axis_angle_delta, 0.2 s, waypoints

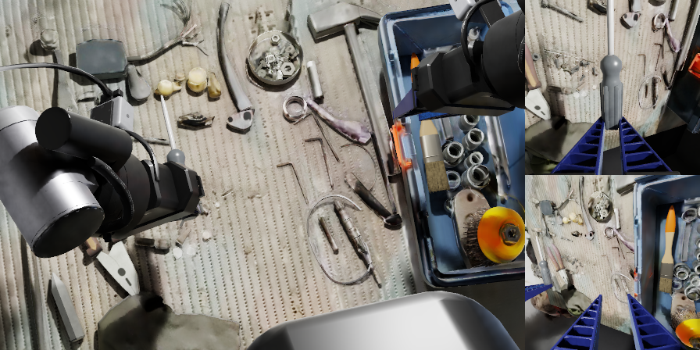R 350 -184 193, 13 46 -88, -10 -87 -48, 34. L 306 80 133, 1 -38 -92, 7 -92 38, 19. Camera 144 28 1081, 19 -4 -98, -21 -98 0

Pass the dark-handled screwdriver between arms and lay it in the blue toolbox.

right position: 0.1 2.5 0.6; rotation: 0.99 0.05 -0.10 3.9; gripper: 3.4
left position: 0.6 -3.0 1.2; rotation: -0.99 -0.10 -0.07 6.1; gripper: 0.0
